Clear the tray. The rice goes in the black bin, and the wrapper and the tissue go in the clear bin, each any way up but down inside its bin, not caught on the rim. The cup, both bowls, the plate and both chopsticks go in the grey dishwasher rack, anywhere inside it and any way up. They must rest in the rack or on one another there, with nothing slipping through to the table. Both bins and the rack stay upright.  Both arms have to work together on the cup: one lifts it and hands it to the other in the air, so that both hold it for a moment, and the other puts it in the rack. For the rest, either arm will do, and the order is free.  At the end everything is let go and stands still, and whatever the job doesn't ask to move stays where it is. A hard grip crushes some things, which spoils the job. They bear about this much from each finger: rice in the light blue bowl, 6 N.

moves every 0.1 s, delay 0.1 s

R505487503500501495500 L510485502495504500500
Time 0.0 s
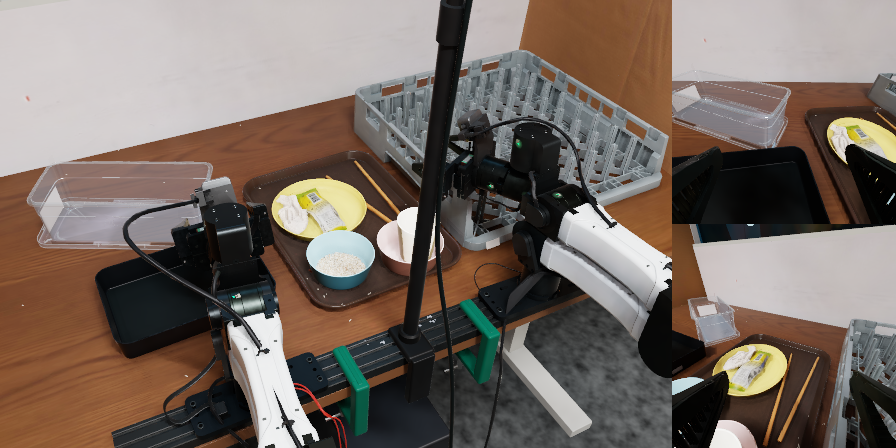C540 R539659486423508563563497577094 L452661448472515595595491530093

R510474507500502490500 L520471505490508500500
R518459517497506486500 L536458512484516501500
R522448524497507484500 L543453518481520502500
R526452532493508483500 L550461524477523503500
R528455536491507483500 L554465528477524505500
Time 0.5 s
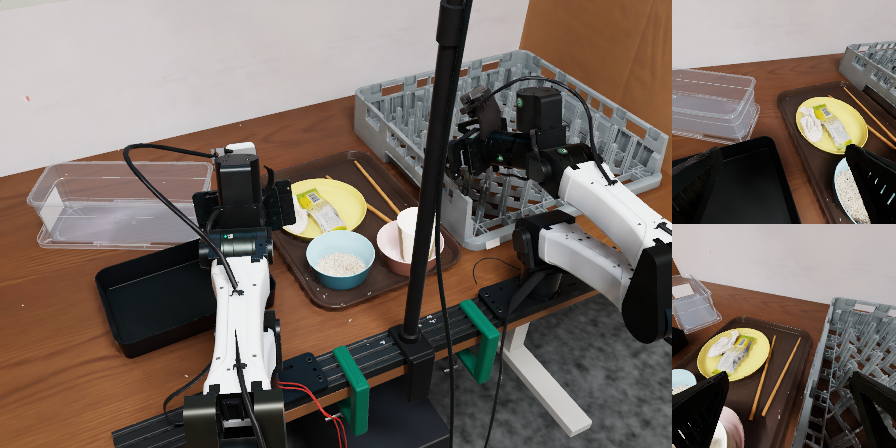C540 R547654493434533568571497570094 L466653452493540591599494511093

R532457541490506486500 L564472530477527505500
R534459543491505488500 L572476530478529505500
R530469539493502491500 L578486528479529506500
R526476534496500493500 L581492526480528508500
R516499522498499496500 L583502519481527509500
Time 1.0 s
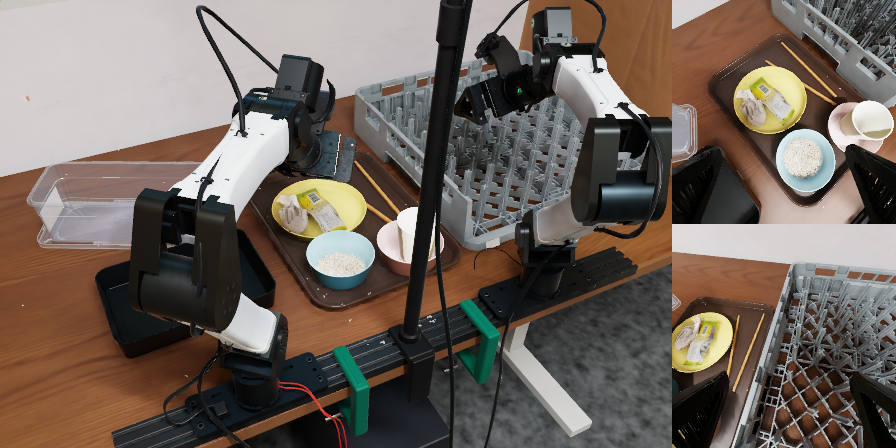C540 R562647509452562562580502560094 L495648463519574564596498473093

R508514513501498498500 L583505515483526510500
R501512507502499499500 L579514508485524510500
R500512502498501500500 L575521505487522509500
R499503502 L555534500490516507500
R500500503 L538544499492512505500
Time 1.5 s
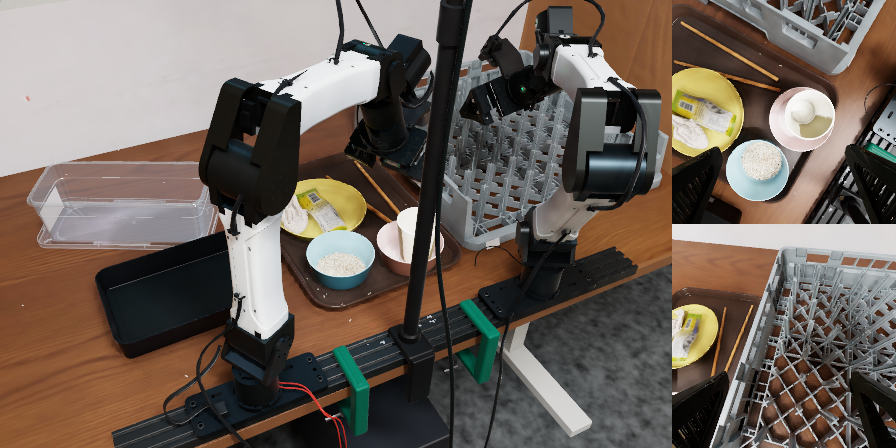C540 R566651513455566560580501559094 L527658466522592532582501442093

R501499503 L521542500496507503500
R500499502 L512541499497505502500
R500499502 L501529499497502502500
R500499502 L495517503498500502500
R500499502 L496507504
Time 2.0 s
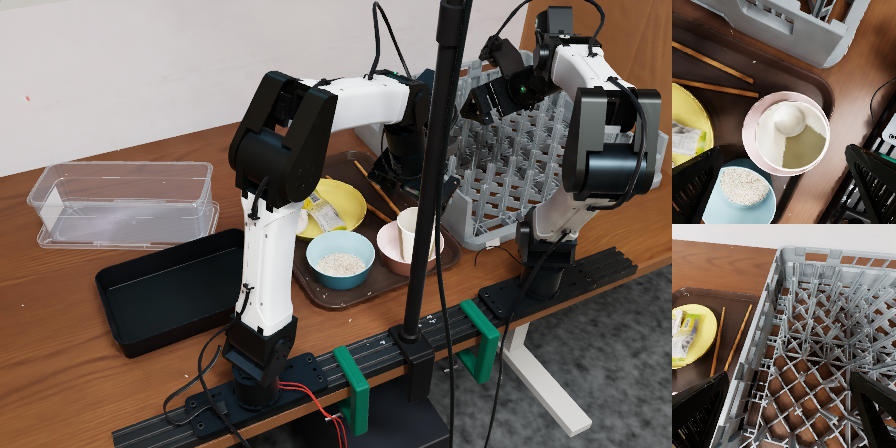C540 R566651513455566560581501559094 L534671467521594526578501437093

R500499502 L498505503
R500499502 L498506503
L498506503
L498506503
L498506503
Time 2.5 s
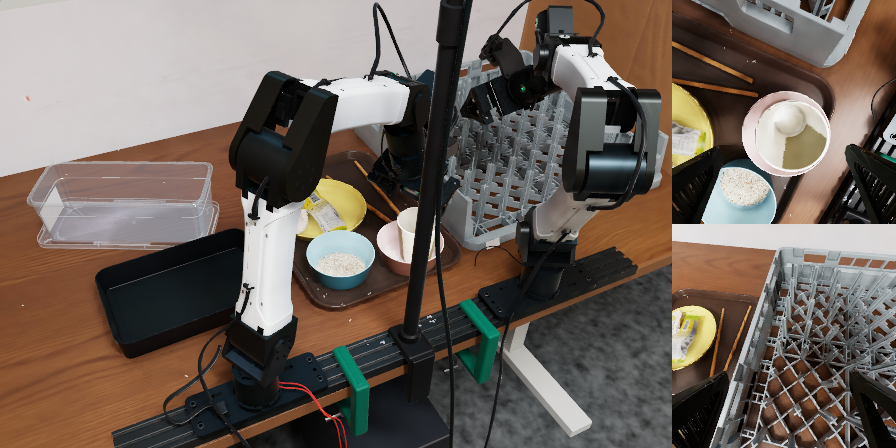C540 R566651513455565561581501558094 L534672467521594526577501437093

L498506502
L498505502
L499504501
L499503501
L499502501
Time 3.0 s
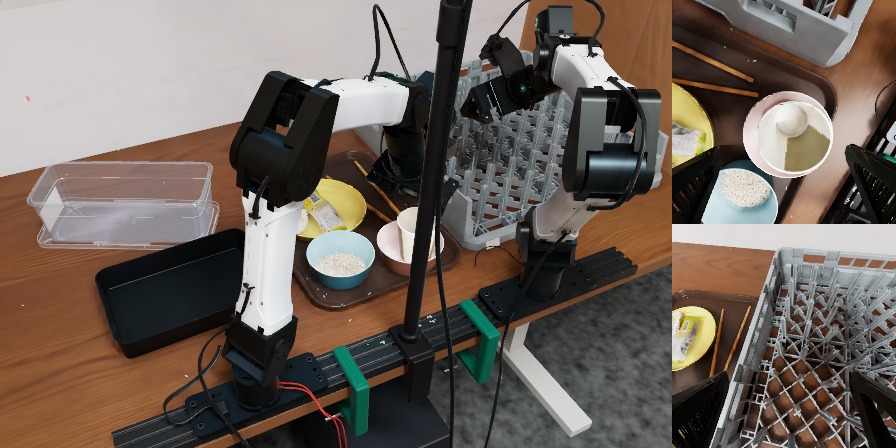C540 R566651513455565561581501558094 L534672467520594526577501437093

L499502501
L500502501
L500502501
L500502501
L500502501
L500502501
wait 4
L509507495500503499500
L518514491500505499500
L516524488499505500500
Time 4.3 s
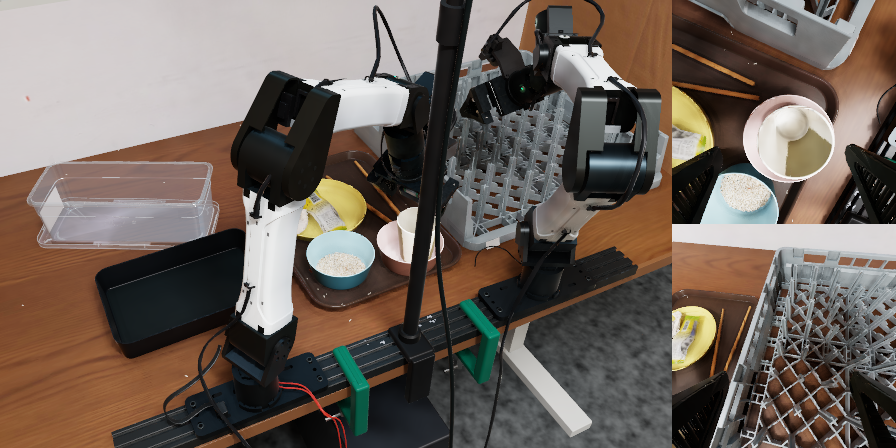C540 R566651513455565561581501558094 L535674468521594527577501436093

L511530488498504501500
L505530490498502502500
L502528492
L499518496499500501500
L495509500499498501500
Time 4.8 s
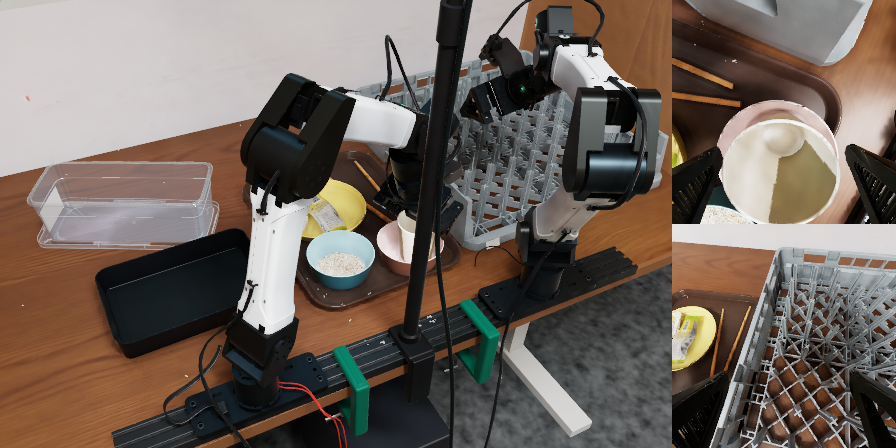C540 R566651513455565561581501558094 L537684467522594525575500434093

L496503501
L498501500
L498501500
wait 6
L499501499500500500495
L499500500500500500495
L500500500500500500494
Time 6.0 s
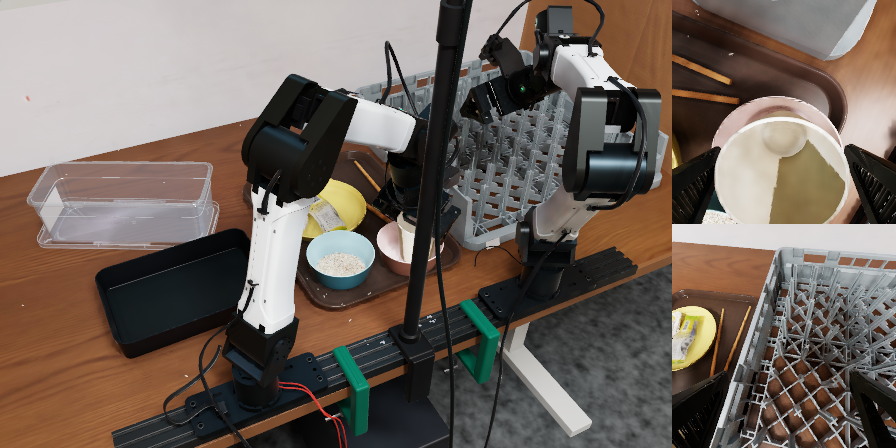C540 R566651513455565561581501558094 L537686466521595525575500434090

L500499500500500500494
L501499500500500500494
L501499500500500500494
L501499500500500500494
L501499500500500500494
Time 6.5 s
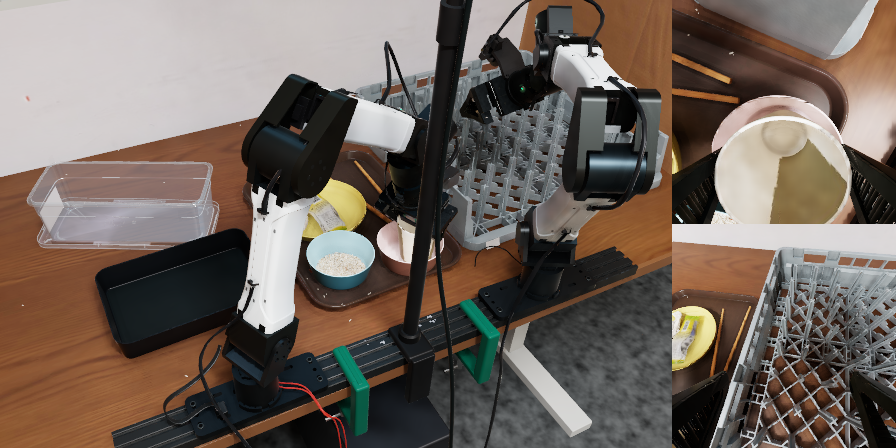C540 R566651513455565561581501558094 L536686466521595525576500434079

L501499500500500500494
L501499500500500500494
L501499500500500500494
L501499500500500500495
L501499500500500500495
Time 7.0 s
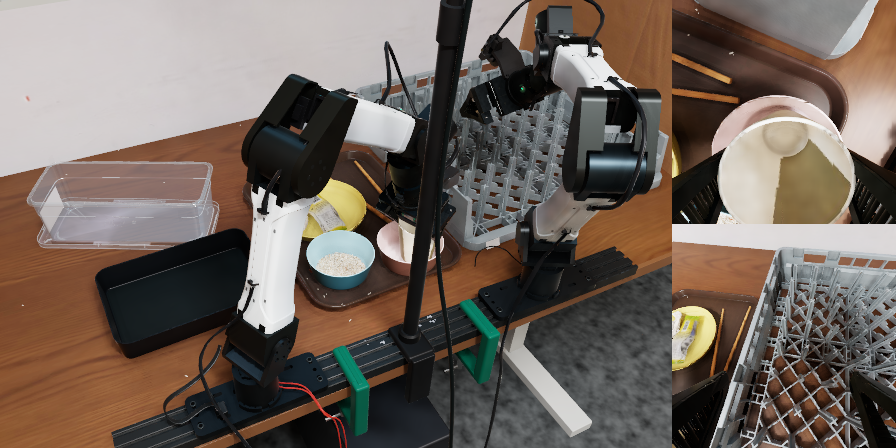C540 R566651513455565561581501558094 L536686466521595525576500434074

L503471503503500498507
L506443505505500496500
L504424508506497491500
L503413510508493486500
R490484497498498505500 L487429508504488478500
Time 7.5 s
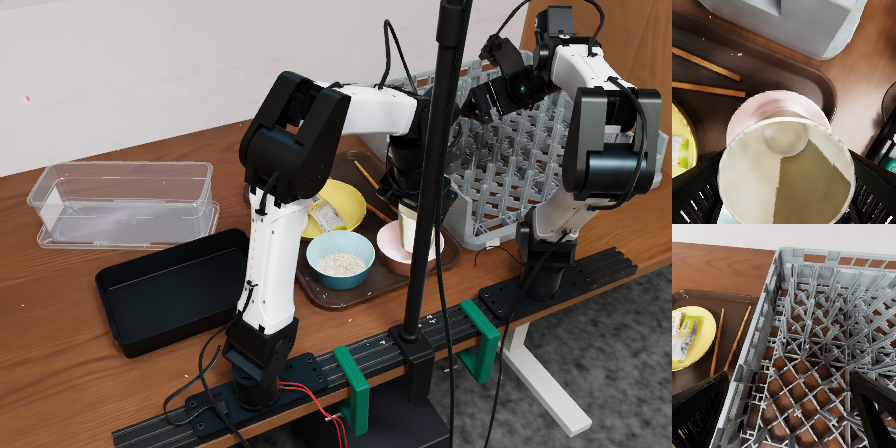C540 R566651513455565561581501558094 L536676466520595523576500435074

R480468493495495510500 L476449508501484471500
R468464489489494517500 L470464506498483466500
R459464489486493523500 L471473500495485465500
R454476485480493527500 L477475497495486463500
R453481484476494529500 L479474497495487462500
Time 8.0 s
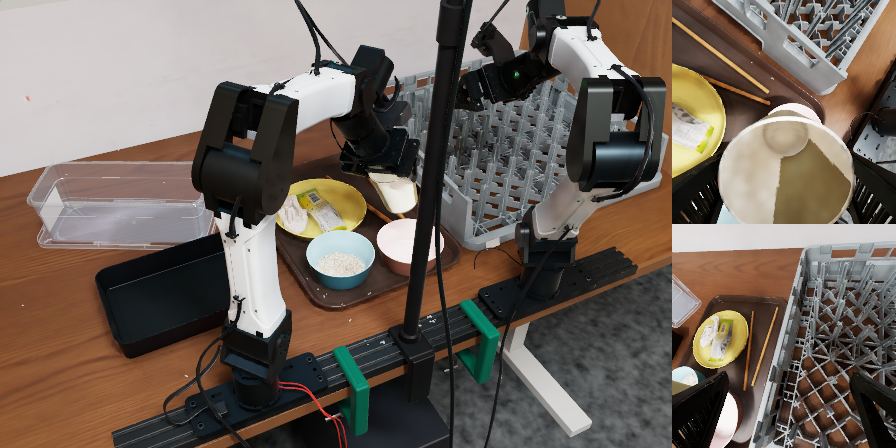C540 R557646509443567547576522561094 L523660472545583533585472456074

R453488482474494530495 L481474495495487461500
R454494481472494530495 L481475495495487461500
R455494480471494530500 L482475494494488461500
R456497477469494530500 L481475494494488461500
R456496475468493530500 L481476494494488460500
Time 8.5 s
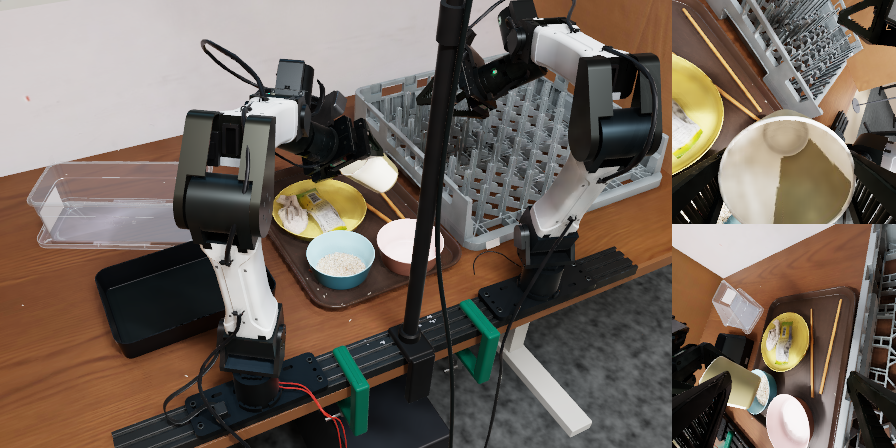C540 R540647504419555522557563553090 L510655477568557546571434477074

R457495474466493530500 L480477493493488460500
R462496473466493527500 L480480492491489461500
R468498473465492523500 L479483492490490462500
R474499475466493518495 L479493494487491464500
R479501477468493514495 L479504496483491466500
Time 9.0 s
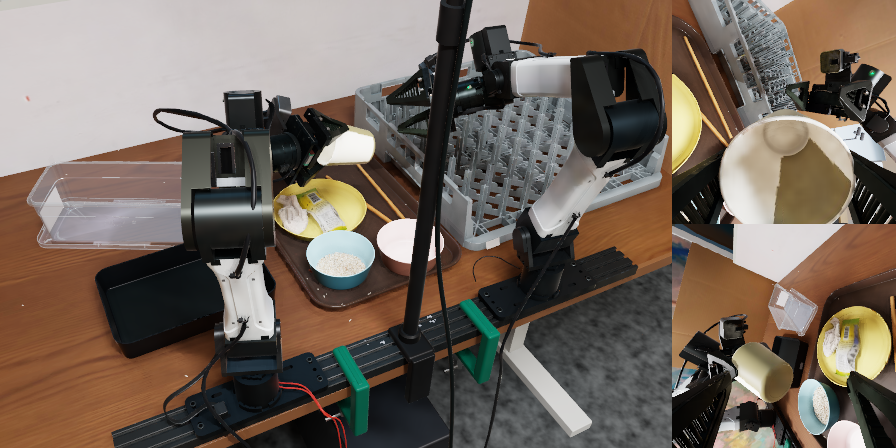C540 R523647498404527503526589538088 L499648480575521563537408486074

R483504480470494510500 L477511501483490468500
R485506482472494508500 L474515505484487470500
R485509489474497506500 L479518504486489476500
R486512495475500505500 L485522502488492481500
R487514496476501504500 L494517498493498490500
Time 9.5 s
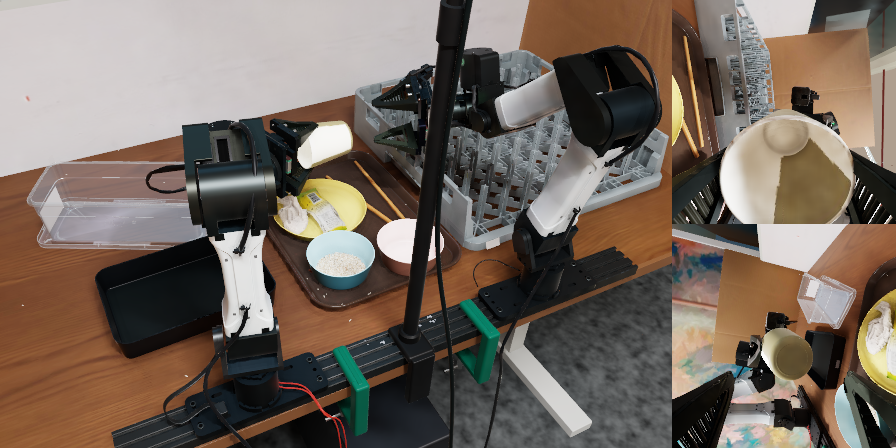C540 R515648493401509492507597522085 L490651482570502572505400498074

R487515496476500503500 L501510494497502496500
R489517497479500502500 L503501493
R492519500482501501500 L502498494
R496515502486502499500 L502499495
R498508503490503498500 L501499495
